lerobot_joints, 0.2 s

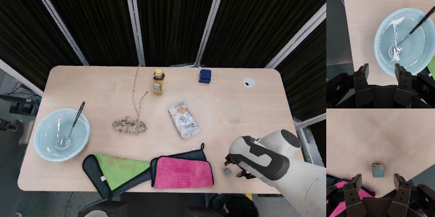R joints -30 1 8 -160 11 143 -34, 278 -343 62, -25 22 -94, -68 -74 1, 58. L joints 31 6 17 -120 -13 115 10, 367 605 230, -1 -25 -97, -1 -97 25, 48. Camera 215 -20 912, 37 2 -93, 6 -100 1
{"right_j1.pos": -29.7, "right_j2.pos": 0.6, "right_j3.pos": 8.0, "right_j4.pos": -160.4, "right_j5.pos": 10.6, "right_j6.pos": 142.6, "right_j7.pos": -33.5, "right_grip.pos": 69, "left_j1.pos": 31.1, "left_j2.pos": 6.5, "left_j3.pos": 17.1, "left_j4.pos": -120.5, "left_j5.pos": -12.5, "left_j6.pos": 114.5, "left_j7.pos": 10.4, "left_grip.pos": 57}

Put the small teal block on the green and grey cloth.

{"right_j1.pos": -29.4, "right_j2.pos": 3.7, "right_j3.pos": 8.2, "right_j4.pos": -161.3, "right_j5.pos": 11.0, "right_j6.pos": 147.2, "right_j7.pos": -33.8, "right_grip.pos": 69, "left_j1.pos": 31.1, "left_j2.pos": 6.5, "left_j3.pos": 17.1, "left_j4.pos": -120.5, "left_j5.pos": -12.5, "left_j6.pos": 114.5, "left_j7.pos": 10.4, "left_grip.pos": 57}
